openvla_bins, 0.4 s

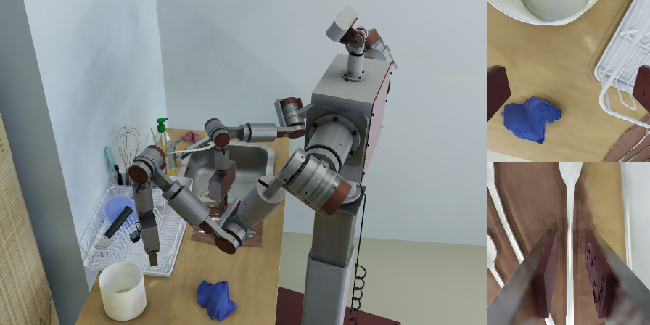R -79 161 2122, 0 83 56, 36 -52 77, 18. L -281 271 1687, 1 82 58, -30 -55 78, 84. Camera 1355, 0 -83 -56

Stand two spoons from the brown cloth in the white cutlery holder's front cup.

128 130 129 128 128 128 54 128 128 128 128 128 128 255
